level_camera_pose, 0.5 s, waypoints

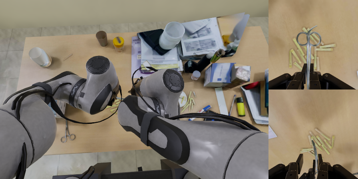R -22 696 192, -37 92 12, -29 1 -96, 35. L -102 742 202, 1 100 0, 20 0 98, 9. Camera 839, 0 95 31, 100 0 0
R495674298463592512471501404035 L475686300501600500520500598009

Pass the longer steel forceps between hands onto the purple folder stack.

R492674300462592511472500404036 L478685304503600499528500596000
